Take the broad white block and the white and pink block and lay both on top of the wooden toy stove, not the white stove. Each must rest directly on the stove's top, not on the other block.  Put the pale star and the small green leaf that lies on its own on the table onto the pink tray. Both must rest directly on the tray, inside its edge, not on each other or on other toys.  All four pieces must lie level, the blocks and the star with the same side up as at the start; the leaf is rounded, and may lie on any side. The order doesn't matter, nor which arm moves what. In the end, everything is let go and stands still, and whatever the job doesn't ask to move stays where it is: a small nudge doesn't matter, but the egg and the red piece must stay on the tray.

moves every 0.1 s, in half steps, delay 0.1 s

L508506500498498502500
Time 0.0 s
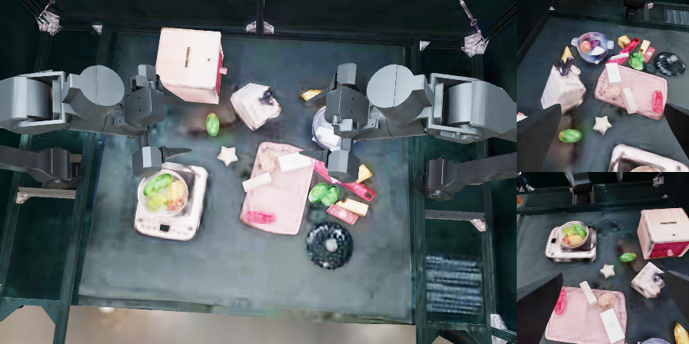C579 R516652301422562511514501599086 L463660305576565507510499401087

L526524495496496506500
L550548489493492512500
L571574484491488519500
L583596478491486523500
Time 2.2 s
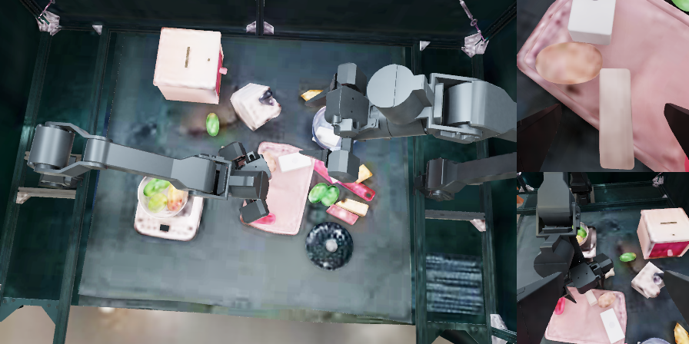C579 R516652301422562511514501599086 L496727290545588517535500406087

hold
hold
hold
hold
L500500502500500500460
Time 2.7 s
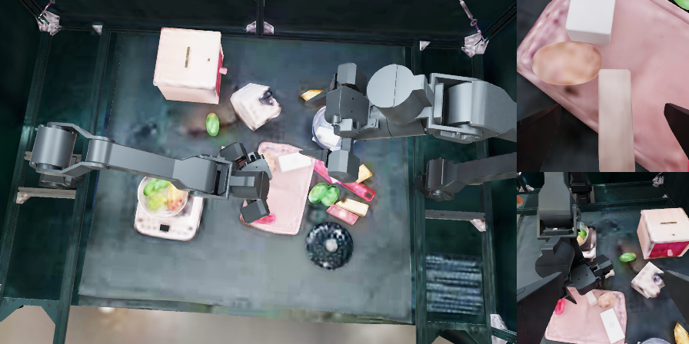C579 R516652301422562511514501599086 L496726290545588517535500406087

L500500500500500500460
L500500500500500500460
L500500500500500500465
L500500500502500500487
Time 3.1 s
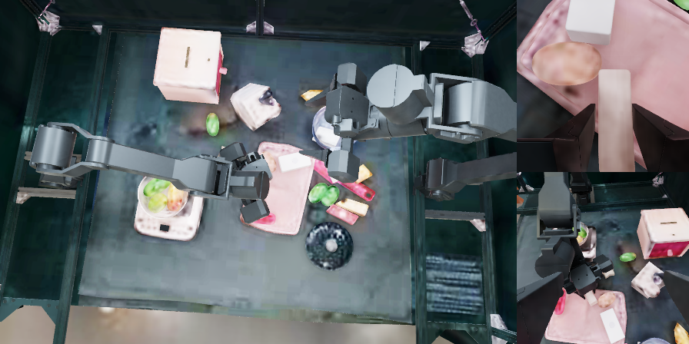C579 R516652301422562511514501599086 L496726290545588517535500406023

L500500500500500500493
L500500500500500500495
L500500500500500500495
L500500500500500500495
L500500500500500500505
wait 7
L496490500
L494478498
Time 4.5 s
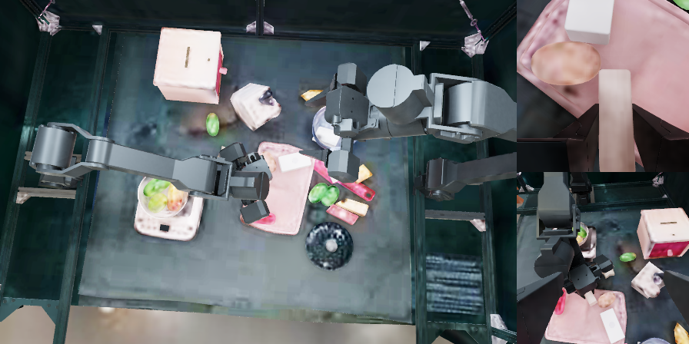C579 R516652301422562511514501599086 L496726290545588517535500406022

L492470496
L494468496
L492470498
L492470498
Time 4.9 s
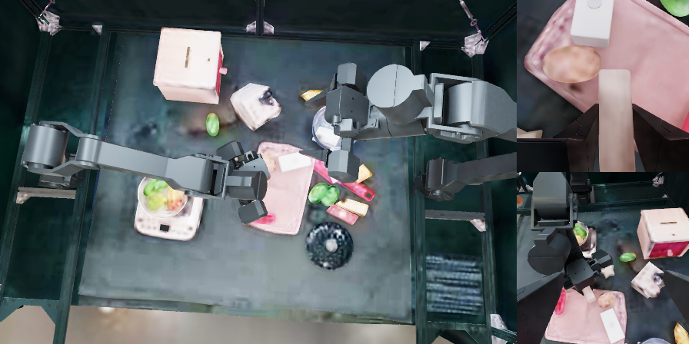C579 R516652301422562511514501599086 L494720290545588517535500406022

L492470498
L496480498
L500490500
hold
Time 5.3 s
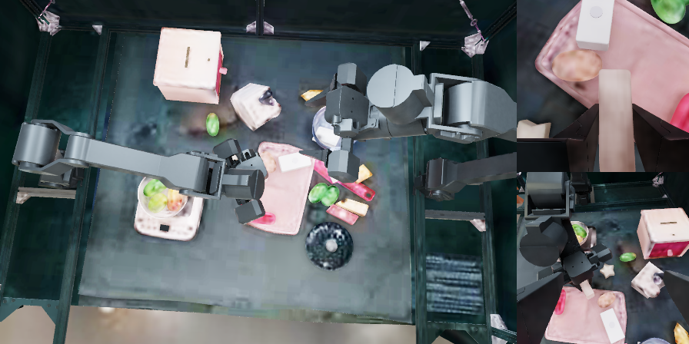C579 R516652301422562511514501599086 L494716289545588517535500406022

hold
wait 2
L493490526500492500500
L473462596500472500500
L435434674500446500500
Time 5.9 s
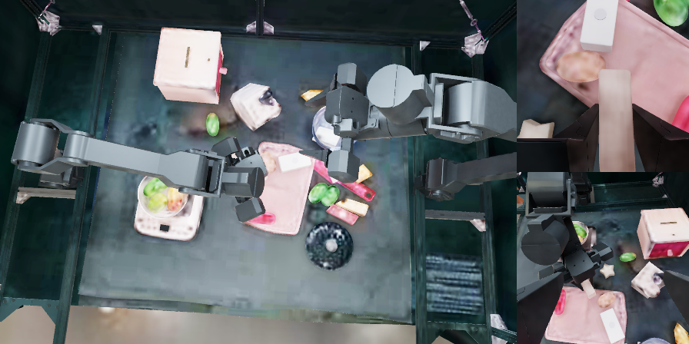C579 R516652301422562511514501599086 L492713296544588520541500409022

L395418714500428500500
L367418705500424500500
L366430661500434502500
L403456597500456500500
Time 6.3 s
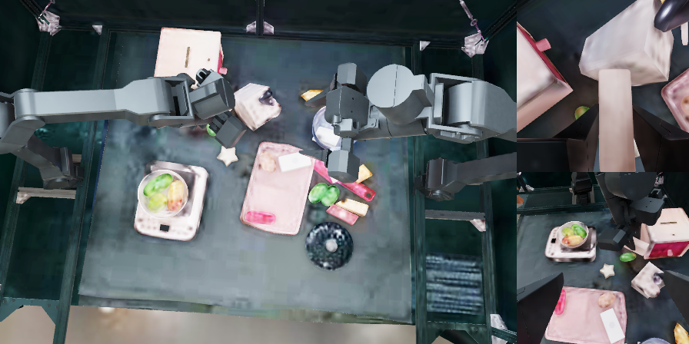C579 R516652301422562511514501599086 L468697336529587539580500440022

L458482536500482500500
L492498506
hold
hold
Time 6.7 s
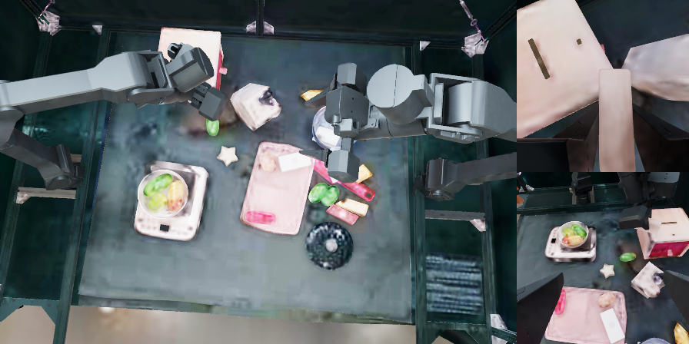C579 R516652301422562511514501599086 L463694340526587541584500446022

hold
L496506538500488500500
L486514615500464500500
L479518635500456500500
L484512579500474498500
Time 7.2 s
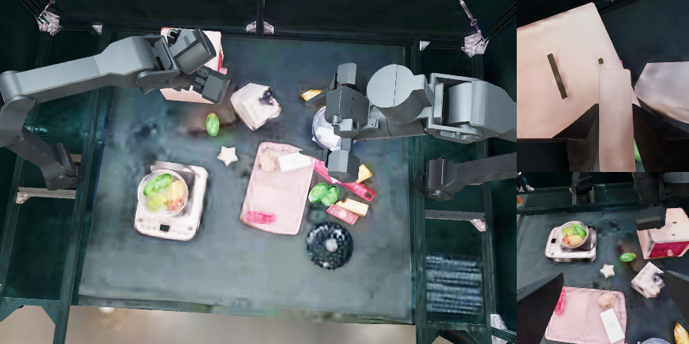C579 R516652301422562511514501599086 L460697358517587545593500463022

L497504516
hold
hold
hold
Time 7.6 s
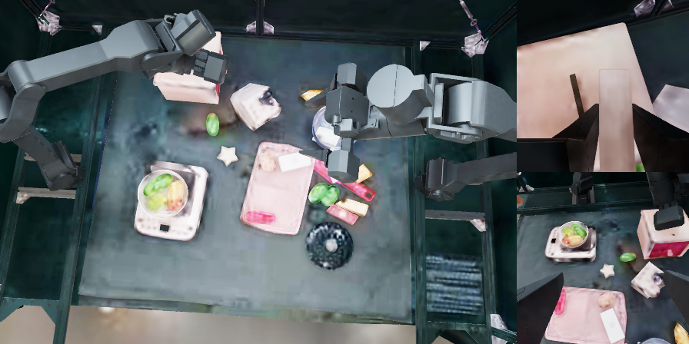C579 R516652301422562511514501599086 L460697360517587545594499466022

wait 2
L500508504
L502522508500502502500
L502528508
L500520504
L500506500
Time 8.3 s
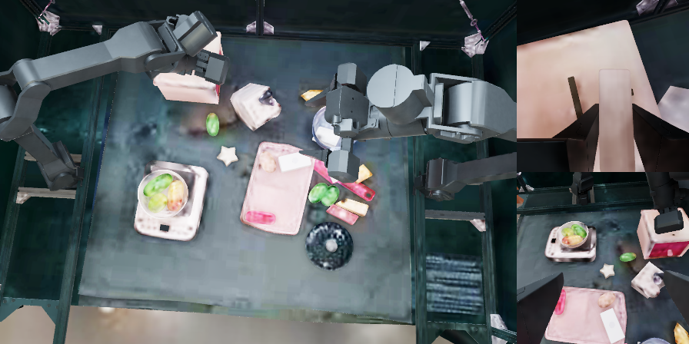C579 R516652301422562511514501599086 L460701361517587546594500465022

hold
hold
hold
L502502498500500500540
L502500500500500500540
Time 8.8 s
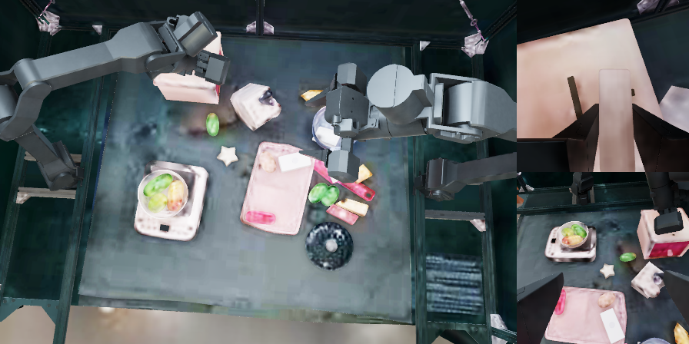C579 R516652301422562511514501599086 L461701361517588545594500465032

L500500500500500500530
L500500500500500500508
hold
hold
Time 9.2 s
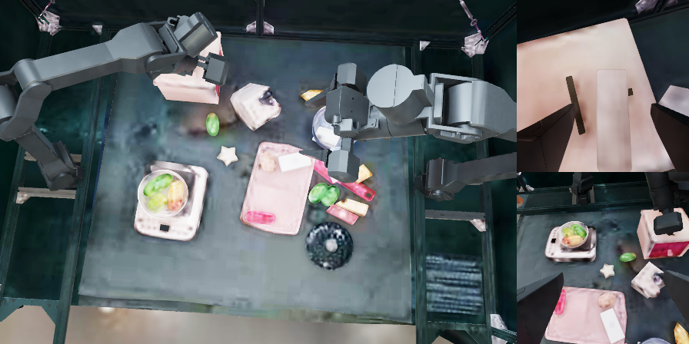C579 R516652301422562511514501599086 L461701361517587545594500465061

hold
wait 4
L498488498
L498476494
L498470494
